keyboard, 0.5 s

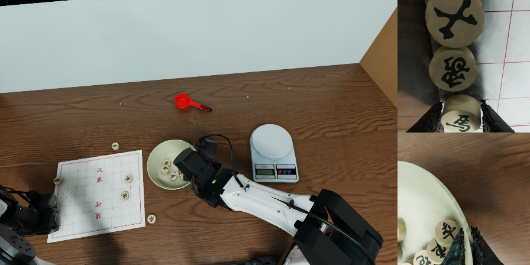R -17 712 298, -15 74 65, 97 24 -4, 8. L -483 793 117, 5 100 -3, 99 -4 11, 26. Camera 813, -2 87 50, 100 2 0

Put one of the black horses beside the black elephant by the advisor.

R> x8 L> a4 r16 w3 i2 j3 z14
